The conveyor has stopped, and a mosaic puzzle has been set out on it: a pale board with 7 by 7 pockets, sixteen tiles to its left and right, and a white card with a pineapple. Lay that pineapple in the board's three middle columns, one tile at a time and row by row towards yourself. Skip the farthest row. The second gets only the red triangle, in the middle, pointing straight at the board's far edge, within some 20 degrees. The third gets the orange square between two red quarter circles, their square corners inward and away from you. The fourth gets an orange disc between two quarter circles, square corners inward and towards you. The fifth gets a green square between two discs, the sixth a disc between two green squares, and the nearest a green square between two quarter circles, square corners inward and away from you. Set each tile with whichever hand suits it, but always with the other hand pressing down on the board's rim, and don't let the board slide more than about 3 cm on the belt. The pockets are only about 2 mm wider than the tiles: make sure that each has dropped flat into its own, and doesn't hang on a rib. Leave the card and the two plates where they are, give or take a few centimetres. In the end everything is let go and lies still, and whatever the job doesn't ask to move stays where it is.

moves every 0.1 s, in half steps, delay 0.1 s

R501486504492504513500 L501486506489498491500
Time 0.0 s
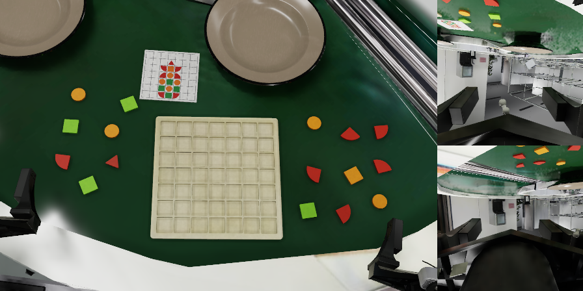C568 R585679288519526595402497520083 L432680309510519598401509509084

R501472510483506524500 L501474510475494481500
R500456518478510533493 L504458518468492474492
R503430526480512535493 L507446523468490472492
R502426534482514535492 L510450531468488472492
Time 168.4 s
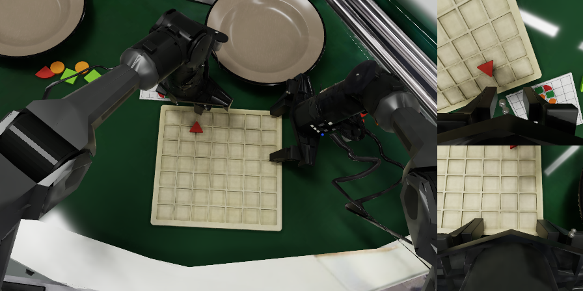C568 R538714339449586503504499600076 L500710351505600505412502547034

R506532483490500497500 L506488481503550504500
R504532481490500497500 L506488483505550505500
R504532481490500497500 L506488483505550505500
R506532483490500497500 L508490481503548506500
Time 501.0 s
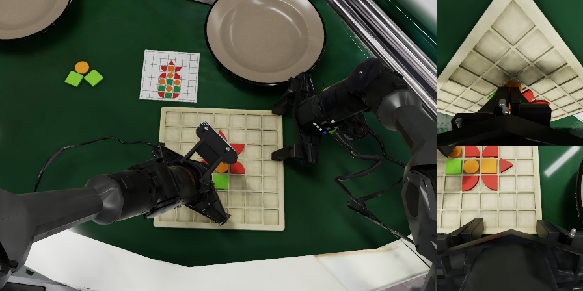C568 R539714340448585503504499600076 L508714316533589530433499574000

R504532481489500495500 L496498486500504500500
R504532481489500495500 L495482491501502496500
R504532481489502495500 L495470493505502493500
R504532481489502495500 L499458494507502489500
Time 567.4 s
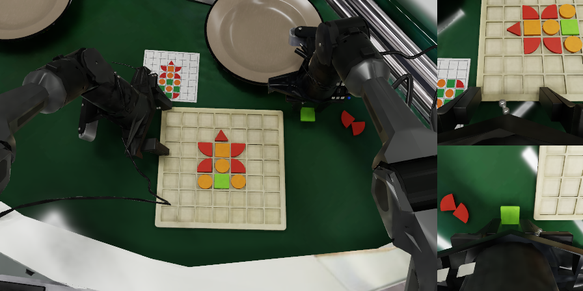C568 R552709348499600500400499503024 L491714341550587501498503400076

R443484451524504497490 L497524474490504503500
R443486449524504499490 L497524474490502503500
R452490454524504499490 L497526474491504505500
R449492452525502503490 L497526474491504505500
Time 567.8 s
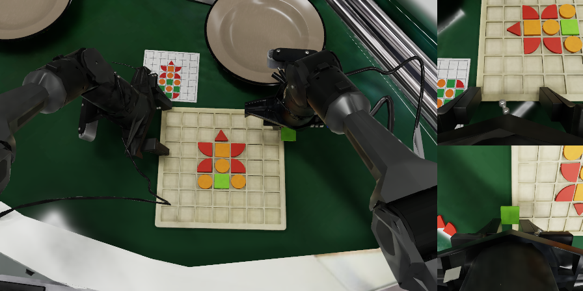C568 R542707338502599510400502504024 L491714341550587501498503400076

R447496451525500505490 L497524474490502503500
R450498454523500507490 L497524474490504503500
R446502455523498509490 L497524474491504505500
R443504453524496513490 L497526474491504505500
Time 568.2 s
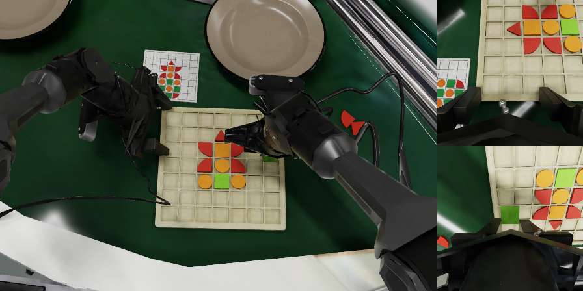C568 R534706328500598521400499505024 L491714341550587501498503400076

R446506457522496513490 L497524474490502503500
R451506462518494516490 L497524474490504503500
R456506470514494514490 L497526474491504505500
R460506475512494513490 L497524474491504505500
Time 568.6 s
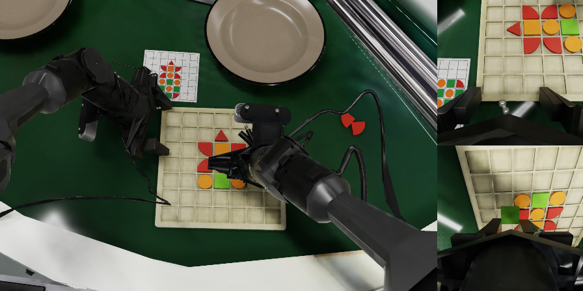C568 R526706319494595530400492504024 L491714341550587501498503400076

R465506480512494513490 L497524474490502503500
R470506486510494511490 L497524474490504503500
R474506489509494509490 L497526474491504505500
R479504497507496507490 L497524474490504503500
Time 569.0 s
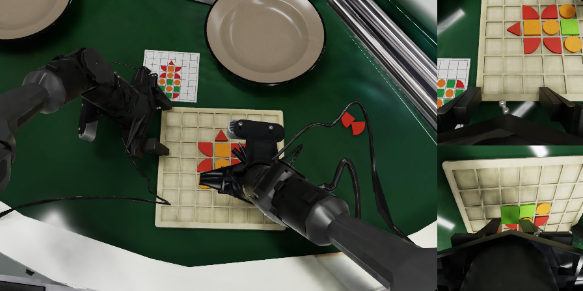C568 R522707315488593534401487502024 L491714341550587501498503400076

R484510502502496502490 L497524474490502503500
R489514506500496498490 L497524474491502505500
R491520507497496494490 L497526474491504505500
R491524507497496492490 L497524474490504503500
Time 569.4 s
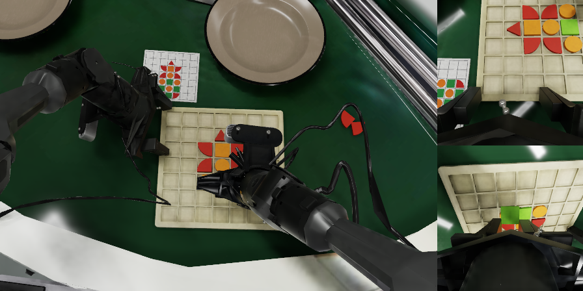C568 R521708314488593534401486502024 L491714341550587501498503400076

R491524507497496492490 L497524474490504503500
R491518507497496494490 L497524474491504505500
R493512509 L497526474491504505500
R493508507 L497524474490502503500
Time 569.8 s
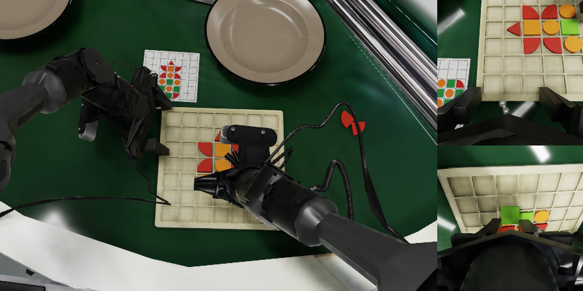C568 R521710314491594532401490502024 L491714341550587501498503400076

R493508507 L497524474490504503500
R493508507 L497526474491504505500
R493508507 L497524474491504505500
R493508507 L497524474490502503500
R493508505 L497524474490504503500
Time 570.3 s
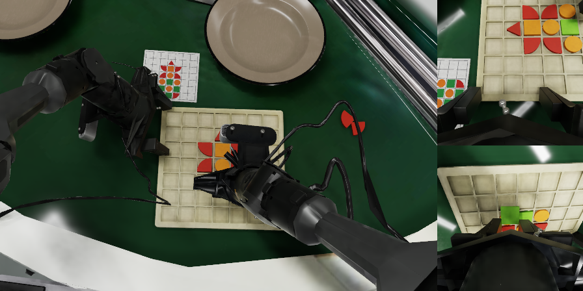C568 R521710314491594532401490502024 L491714341550587501498503400076

R495506505 L497526474491504505500
R495506505 L497524474490502503500
R495506505 L497524474490502503500
R495506505 L497526474491504505500
R495504505 L497526474491504505500
R495504505 L497524474490502503500
R495504505 L497524474490504503500
R495504505 L497526474491504505500
R495504505 L497524474490502503500
R495504505 L497524474490502503500
R496502503 L497526474491504505500
